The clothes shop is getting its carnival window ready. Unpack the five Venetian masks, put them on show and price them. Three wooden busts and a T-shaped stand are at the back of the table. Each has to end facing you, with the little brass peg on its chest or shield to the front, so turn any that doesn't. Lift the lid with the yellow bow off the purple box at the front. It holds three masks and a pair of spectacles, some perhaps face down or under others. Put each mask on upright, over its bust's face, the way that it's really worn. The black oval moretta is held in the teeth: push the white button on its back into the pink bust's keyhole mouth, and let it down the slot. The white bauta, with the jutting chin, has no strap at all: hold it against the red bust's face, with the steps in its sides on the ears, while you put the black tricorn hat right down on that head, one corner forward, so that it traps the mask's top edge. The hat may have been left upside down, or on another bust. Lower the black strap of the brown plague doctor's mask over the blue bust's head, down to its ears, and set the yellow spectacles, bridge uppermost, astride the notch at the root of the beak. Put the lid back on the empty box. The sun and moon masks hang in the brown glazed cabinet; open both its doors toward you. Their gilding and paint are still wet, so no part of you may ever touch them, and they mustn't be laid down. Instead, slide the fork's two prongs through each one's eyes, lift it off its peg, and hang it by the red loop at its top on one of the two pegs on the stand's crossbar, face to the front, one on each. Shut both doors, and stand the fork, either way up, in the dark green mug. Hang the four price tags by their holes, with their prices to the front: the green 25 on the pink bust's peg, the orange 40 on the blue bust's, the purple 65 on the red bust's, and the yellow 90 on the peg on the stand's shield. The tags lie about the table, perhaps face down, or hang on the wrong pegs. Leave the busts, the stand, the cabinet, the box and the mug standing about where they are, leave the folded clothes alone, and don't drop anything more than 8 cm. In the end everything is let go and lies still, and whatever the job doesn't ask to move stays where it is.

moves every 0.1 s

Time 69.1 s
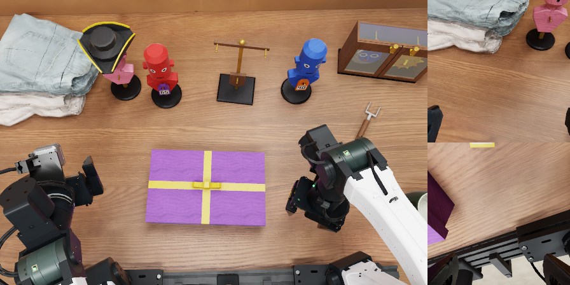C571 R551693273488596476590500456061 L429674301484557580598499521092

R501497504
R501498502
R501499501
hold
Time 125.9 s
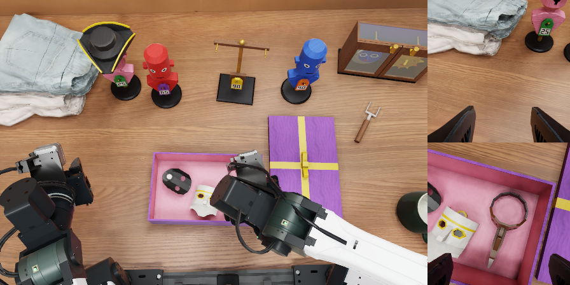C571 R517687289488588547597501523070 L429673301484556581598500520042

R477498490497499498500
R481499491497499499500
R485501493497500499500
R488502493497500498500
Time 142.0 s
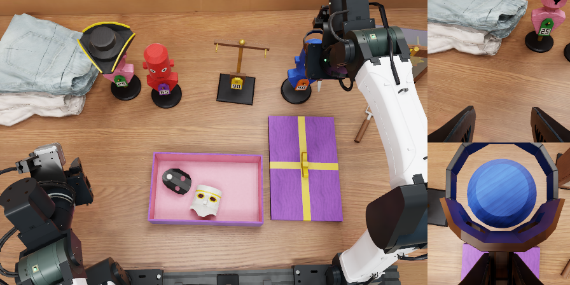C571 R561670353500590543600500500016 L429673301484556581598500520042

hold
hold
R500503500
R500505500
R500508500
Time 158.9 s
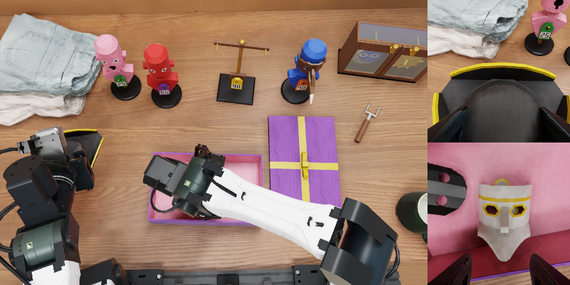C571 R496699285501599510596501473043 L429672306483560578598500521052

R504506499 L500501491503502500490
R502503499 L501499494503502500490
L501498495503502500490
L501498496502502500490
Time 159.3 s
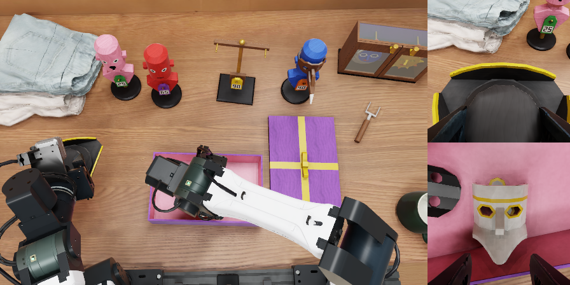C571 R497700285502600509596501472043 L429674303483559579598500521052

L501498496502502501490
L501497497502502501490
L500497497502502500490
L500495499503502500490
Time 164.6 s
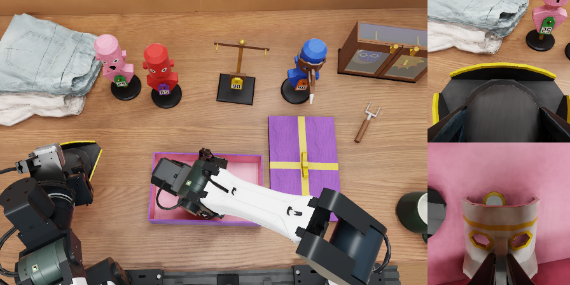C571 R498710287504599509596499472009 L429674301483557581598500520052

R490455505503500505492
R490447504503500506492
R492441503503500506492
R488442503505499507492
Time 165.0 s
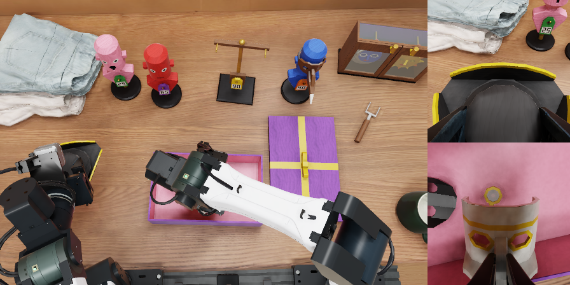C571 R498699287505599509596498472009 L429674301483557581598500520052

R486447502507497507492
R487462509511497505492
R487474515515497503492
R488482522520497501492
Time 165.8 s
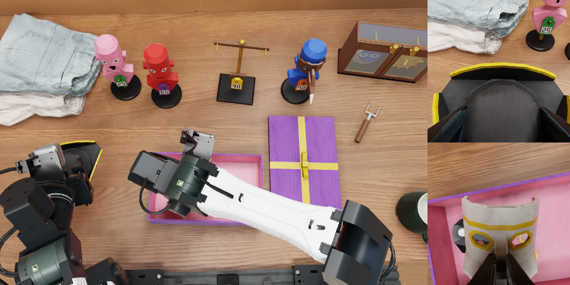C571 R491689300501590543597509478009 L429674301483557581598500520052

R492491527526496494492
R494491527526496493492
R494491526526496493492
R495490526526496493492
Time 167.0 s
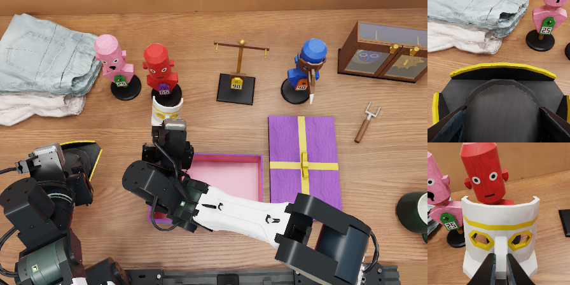C571 R477681327493526596598521501009 L429674301483557581598500520052

R501499524521499482492
R498501524520498480492
R495504523519498479492
R493505522516497479492
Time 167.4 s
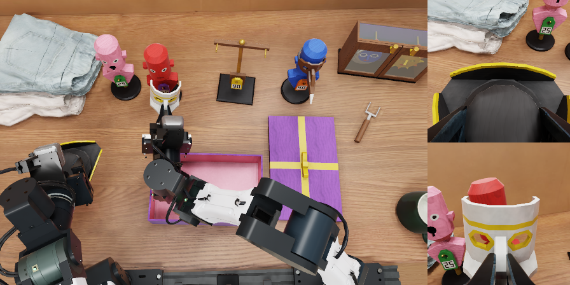C571 R477679335495500600599516505009 L429674301483557581598500520052

R490505521512497481492
R487499518509495486492
R484491516507495492492
R484487514505494496492
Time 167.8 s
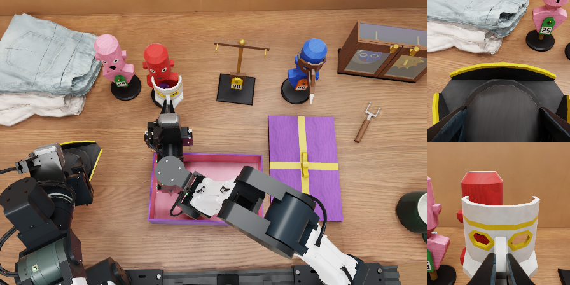C571 R478683340495493600600501505009 L429674301483557581598500520052

R484487513504495499492
R486488513503495501492
R486490512503495501492
R487491512503495502492
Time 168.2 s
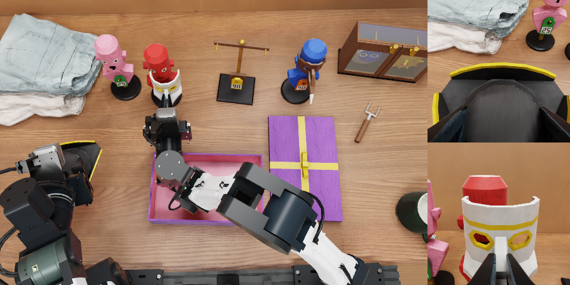C571 R477682343495492600600499505009 L429674301483557581598500520052

R487492512503495501492
R488491509502495502492
R488489506502495502492
R488488504502495503492
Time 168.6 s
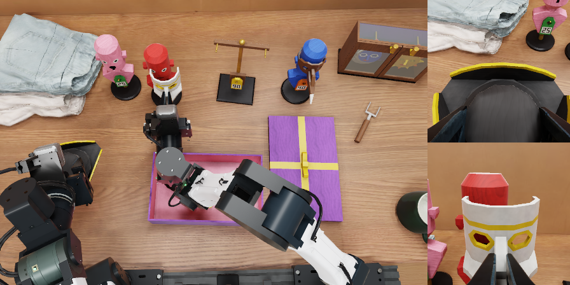C571 R477683345494492599600498505009 L429674301483557581598500520052

R488489504502496502492
R488489504502496502492
R488489504502496502492
R491492503502496502492
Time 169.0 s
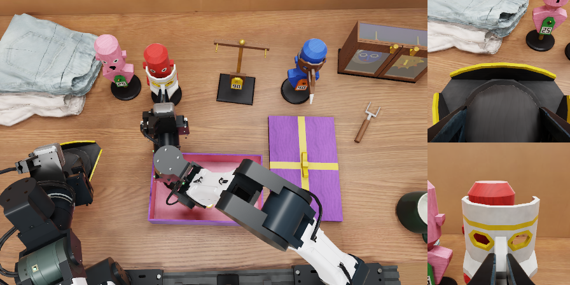C571 R475681345492490599600500508009 L429674301483557581598500520052

R494496502
R497499501
hold
hold
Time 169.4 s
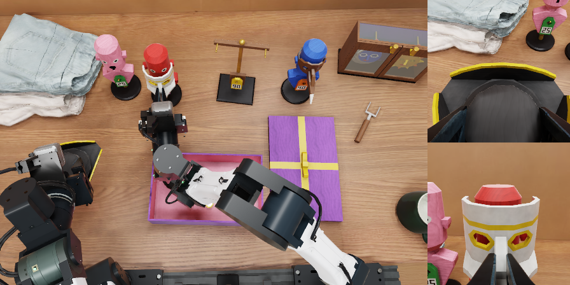C571 R473680346490489599600500510009 L429674301483557581598500520052

hold
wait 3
R500500503499500500492
R498500506499498500492
R498500506
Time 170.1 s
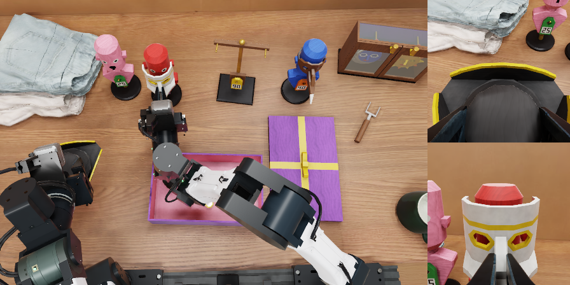C571 R473681347490490599600499510009 L429674301483557581598500520052

R499500503
hold
R498501499
hold
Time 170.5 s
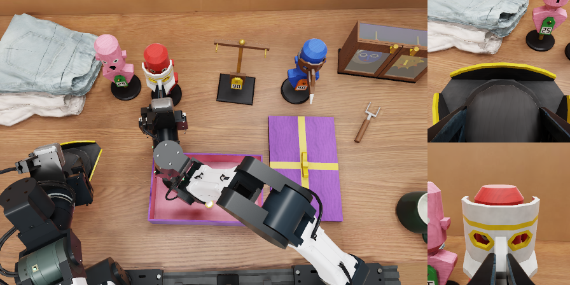C571 R473680348489490599599500511009 L429674301483557581598500520052

hold
hold
hold
hold
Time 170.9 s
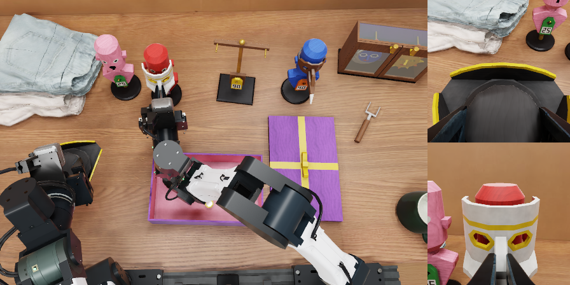C571 R473681348489490599599500511009 L429674301483557581598500520052

hold
R499500502
R499499504
R499499504
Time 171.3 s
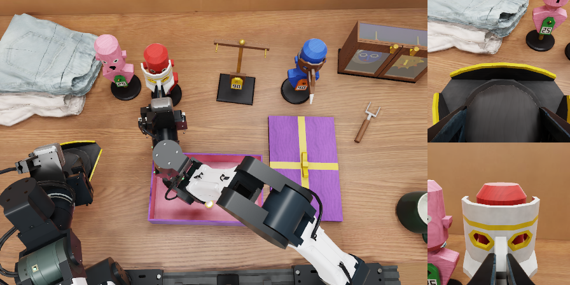C571 R473681348488490599599500512009 L429674301483557581598500520052

R500499503
R501501503
R501501503
R501501503
R501501503
R501501502
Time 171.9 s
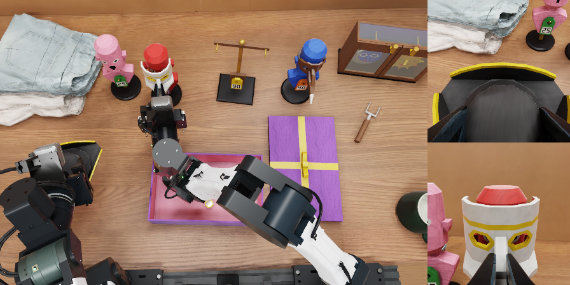C571 R473680348488490599599501512009 L429674301483557581598500520052

hold
hold
R500501503
R500500506
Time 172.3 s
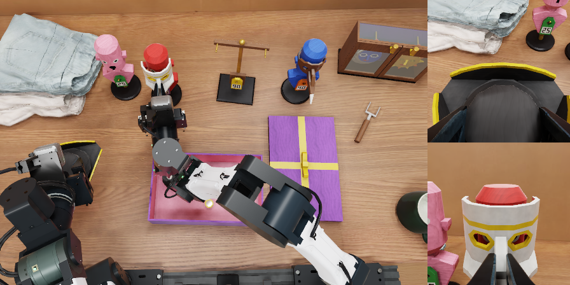C571 R473680349488490599599500512009 L429674301483557581598500520052

R499501509
R499500510
R498500509
R498500506
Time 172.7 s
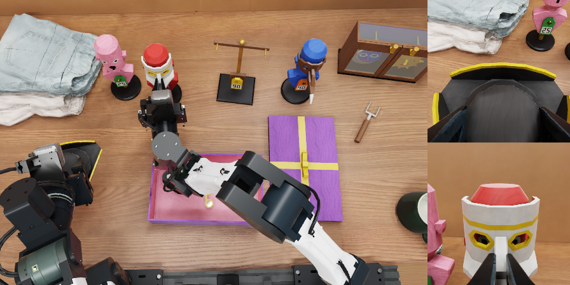C571 R473681352489490599599500511009 L429674301483557581598500520052

R498501505
R498503505
R499505504
R500506502
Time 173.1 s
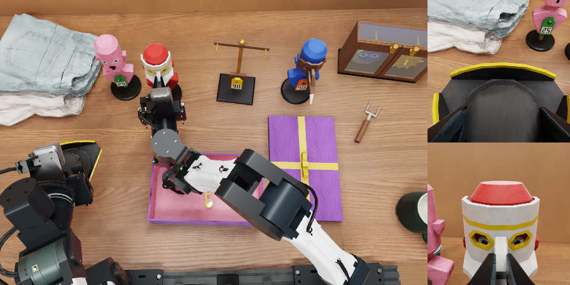C571 R472682354489491599599500511009 L429674301483557581598500520052

R500504501
hold
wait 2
L501484507499501500490
L502469515498501499490
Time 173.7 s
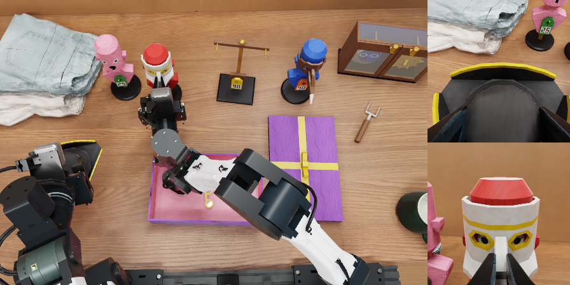C571 R472683354489491599599500511009 L429672302484558580598500519052

L506454530498501498490
L508450540497500497490
L509459541496499497490
L507468539497497498490
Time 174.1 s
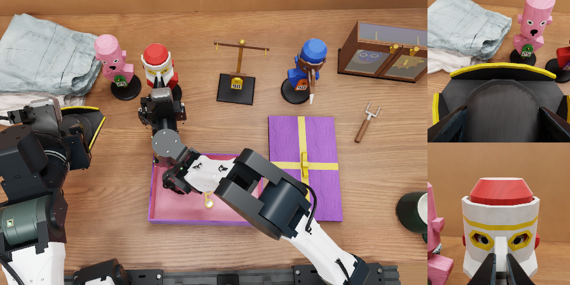C571 R472683354489490599599500512009 L434657316490562578599498514052

L507477535497497498490
L508478534497497499490
L511481534497497499490
L514484535497497499490
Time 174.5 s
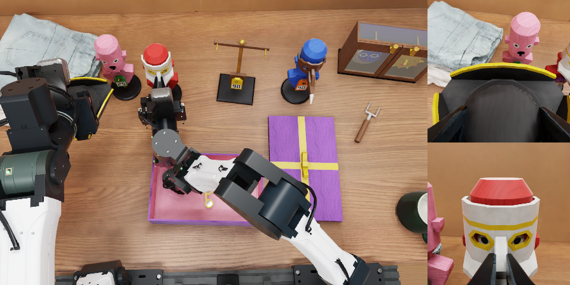C571 R472683354489490599599500512009 L439651328491565576599498513052

L515485535498497499490
L508489525499497499490
L510492524498497500490
L515493527498498500490
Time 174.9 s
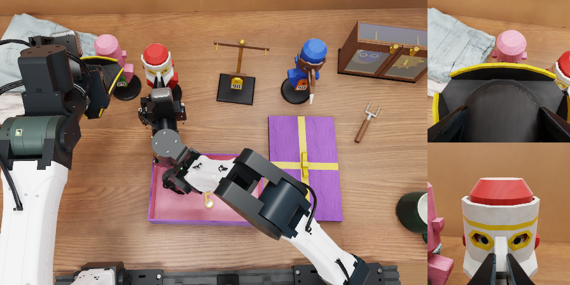C571 R472683354489490599599500512009 L444647338492566575599497513052

L520493532
L518497529498498500490
L516498526498498500490
L518498529498498500490
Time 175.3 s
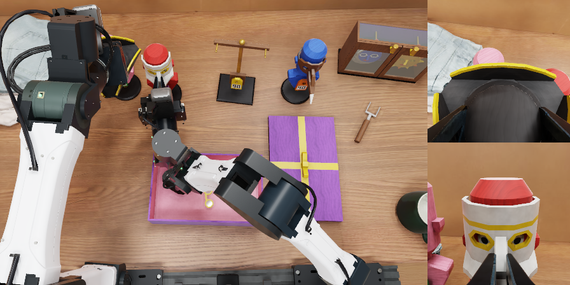C571 R472683354489490599599500512009 L452646348493567574599497512052

L522500531498498501490
L524503532498498501490
L524508530498498501490
L523510528498497501490
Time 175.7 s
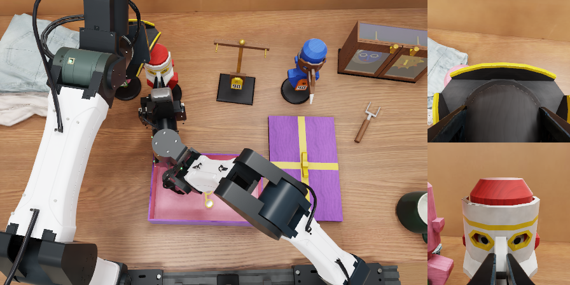C571 R472683354489490599599500512009 L462647358494568573599498511052

L521511525498497501490
L514509518498497501490
L510510513
L507510511
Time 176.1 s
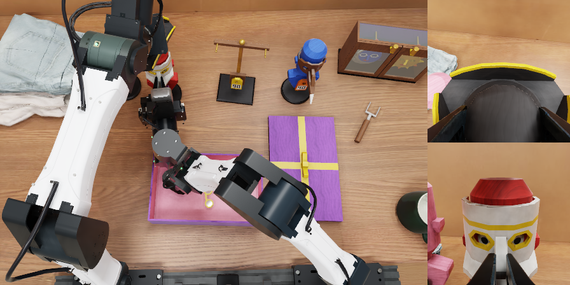C571 R472683354489490599599500512009 L468650363493570571599499511052

L508510510
L507509510
L503509507
L501508504
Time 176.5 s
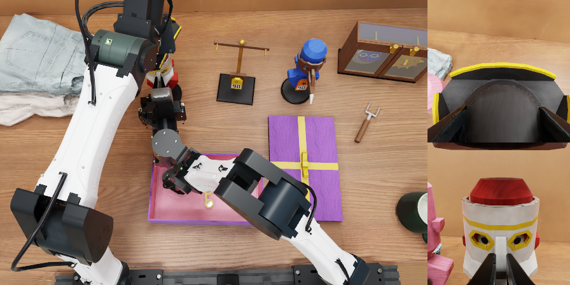C571 R472683354489490599599500512009 L471652365493569572599498512052

L500510501
L499516498498499501490
L499520496497500502490
L498517495497500502490
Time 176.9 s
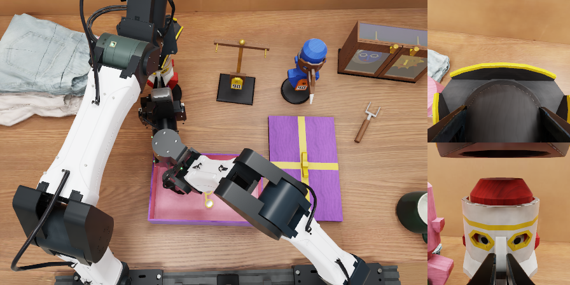C571 R472683354488490599599500512009 L471655366493569572599498512052

L498510495
L498505496
L498503496
L498503496
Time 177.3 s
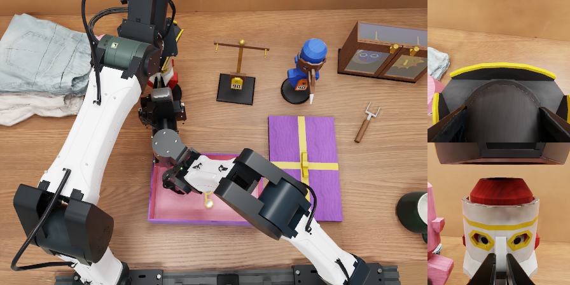C571 R472683354488490599599500512009 L471657366492570571599499512052

L498503496
L498502497
L499499498
L499497498
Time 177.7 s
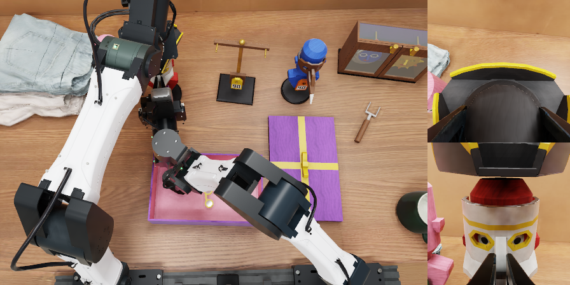C571 R472683354488490599599500512009 L471658365492571570599500512052

L499496498
L499497499
hold
hold
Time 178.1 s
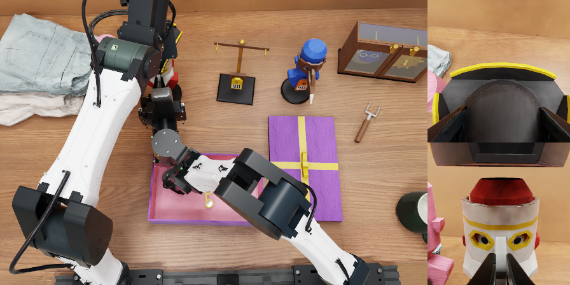C571 R472683354488490599599500512009 L471657365492570571599499512052

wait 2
L499504500501500500490
L498507500
L496508499500501499490
L497504499
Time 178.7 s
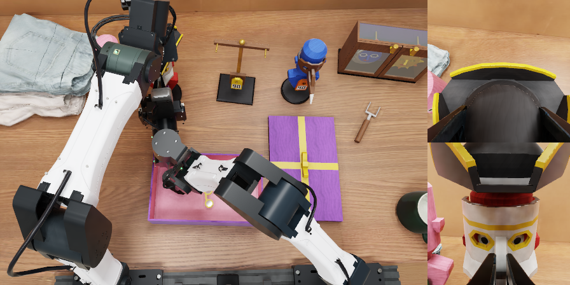C571 R472683354488490599599500512009 L471660365492569571599500512052

L498500500
L499498500
L499498500
hold
hold
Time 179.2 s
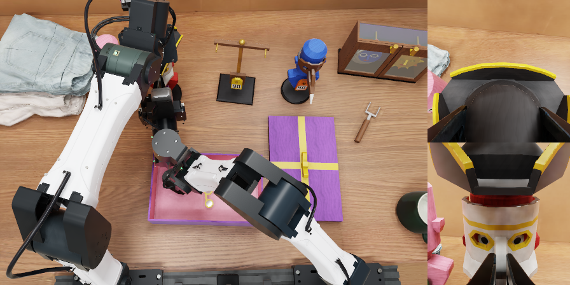C571 R472683354488490599599500512009 L471659365492569572599500511052

hold
hold
hold
hold
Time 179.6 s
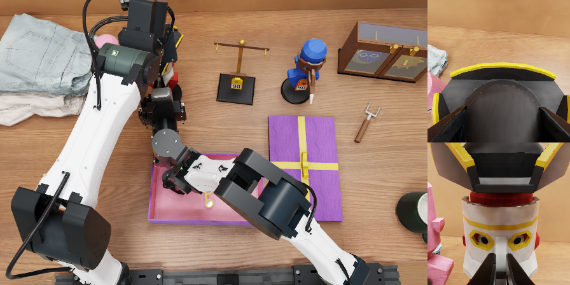C571 R472683354488490599599500512009 L471659365493569572599498511052

hold
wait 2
L499504501
L499509501498500500490
L499512500
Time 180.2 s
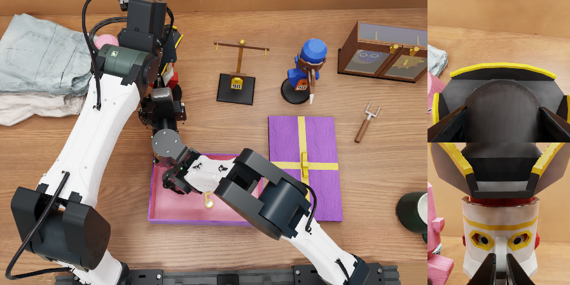C571 R472683354488490599599500512009 L471660365494569572599498511052

L500513501
L500512501
L500511501
L500512501
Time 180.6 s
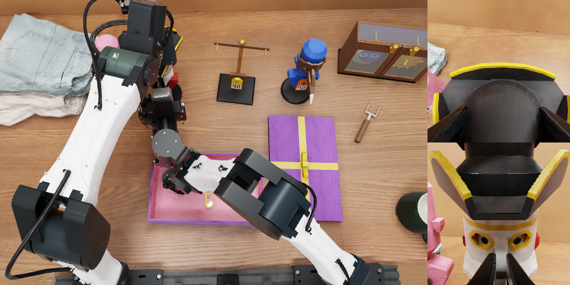C571 R472683354488490599599500512009 L471662365494570571599498511052

L500511501
L500510500
L501510501
L500509501
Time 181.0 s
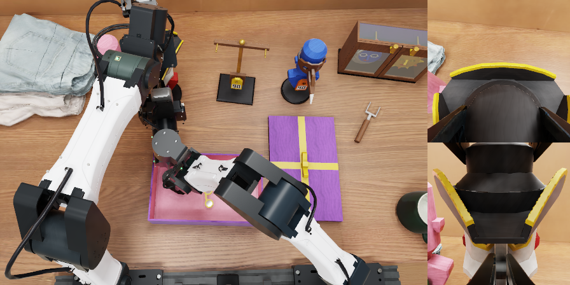C571 R472683354488490599599500512009 L471665365494570571599498511052

L500507500
L500504501
L500504500
L501503501
L501503501
L500503501
L500503501
L500503501
L501503501
L500503501
L500502501
L500503501
L500502501
L500502501
L500502501
L500502501
L500502501
L501502500
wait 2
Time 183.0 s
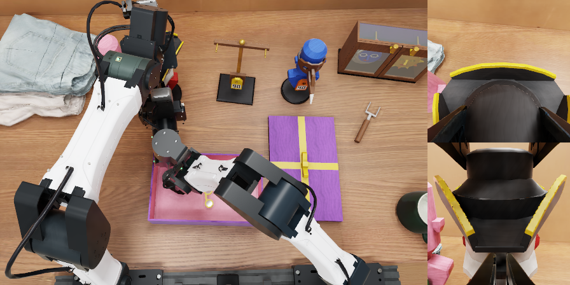C571 R472683354488490599599500512009 L471666365494570571599498511052

R500500499499499500522 L500501500499499500522
R500500499499499500522 L500501500499499500522
R500499500500499500516 L500500501499500500518
R499495501 L500497501
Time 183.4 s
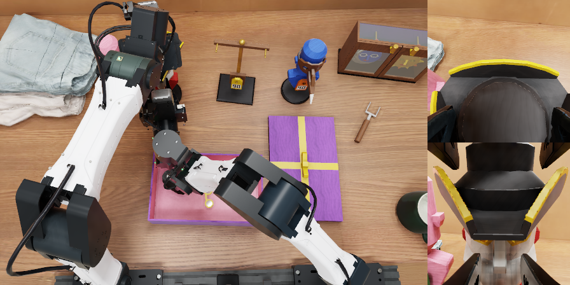C571 R472684354488491599599500512029 L471667365493572570599499511072

R499495501 L500495501
R500495501 L500495501
R500495501 L500497500
R500495501 L500498500
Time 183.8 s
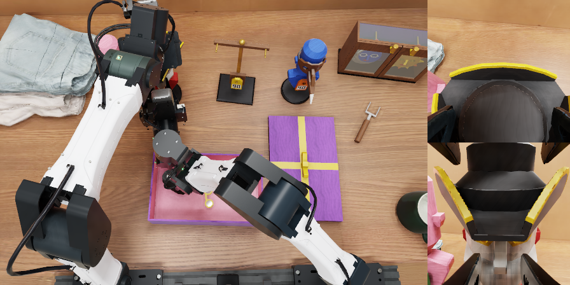C571 R472684354487491599599500513029 L471666365493571570599499511072

R500495500
R499495500
R499495500
R500495500
R499496500
R499496500
R499496500
R500496500
R500496500
R499496500
R499496500
R500496500
R499496500
R500496500
R500496500
R500497500
R500497500
R500497500
R500497500
R500497500
R500497500
hold
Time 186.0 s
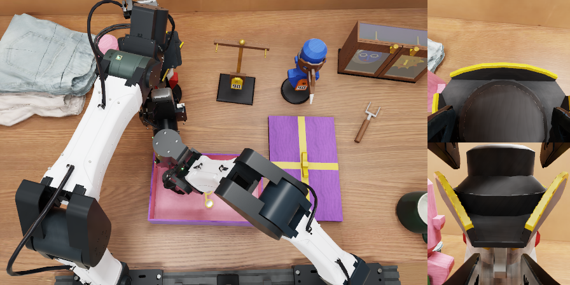C571 R472683354487491599599500513029 L471666365493571570599499511072

hold
R500500489500501499500 L500490500
R500500481 L500483500501499499500
R503501477499501498500 L501479502
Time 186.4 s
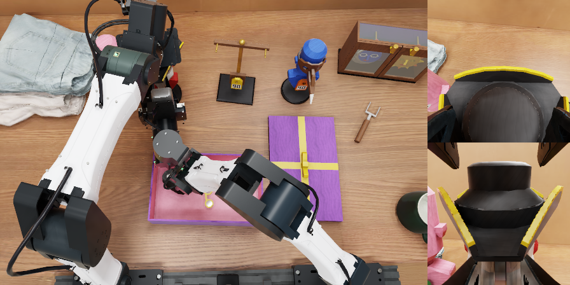C571 R472680353488489599599501513029 L471663365493571570599498511072

R502508479498501497500 L501488501
R504515481497501496500 L500492500
R506518484497502496500 L500494499
R507518483497501497500 L501492500
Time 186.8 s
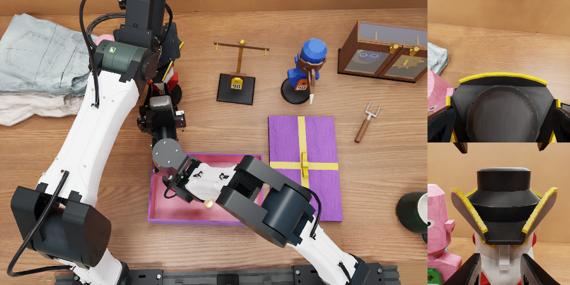C571 R472680348487489599599501513029 L471659365494571570599498511072

R505515485498501498500 L501493501
R505515486 L501498501
R505516487498501498500 L501503501
R505518486498501497500 L501505501
